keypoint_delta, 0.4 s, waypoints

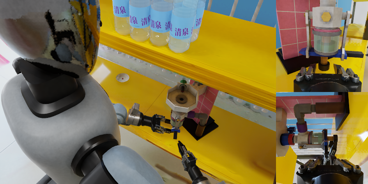R 188 855 511, -32 -1 95, -2 100 0, 19. L 184 893 627, 96 27 -8, -8 0 -100, 47. Camera 924, 0 71 70, 100 0 0

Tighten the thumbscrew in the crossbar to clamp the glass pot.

R500500500500496500500505500 L509500540465500435506500435
